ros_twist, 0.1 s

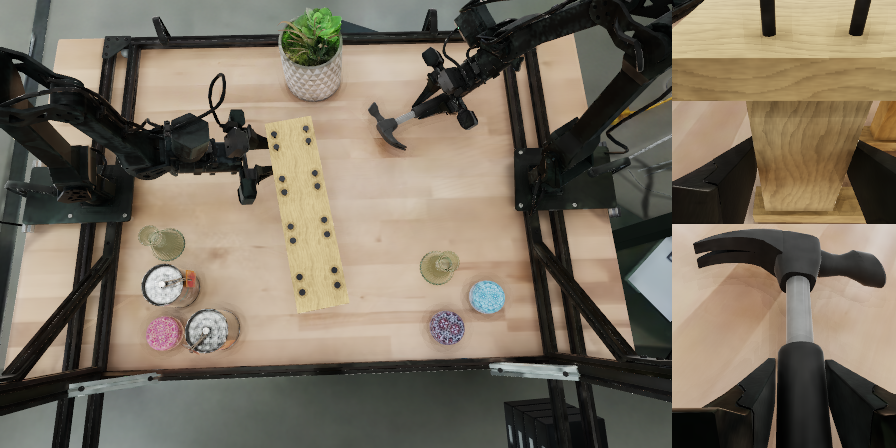R 166 -216 40, -25 72 -65, 89 44 14, 24. L 53 89 66, 16 -91 -38, -99 -17 -1, 44. Camera -277 -15 809, 24 -1 -97, -3 -100 0

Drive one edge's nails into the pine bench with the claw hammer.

right_twist: {linear: {x: -0.048, y: 0.032, z: 0.075}, angular: {x: -0.12, y: 0.54, z: -0.43}}
right_gripper: {position: 0.000}
left_twist: {linear: {x: 0.000, y: 0.000, z: 0.000}, angular: {x: 0.00, y: 0.00, z: 0.00}}
left_gripper: {position: 0.028}
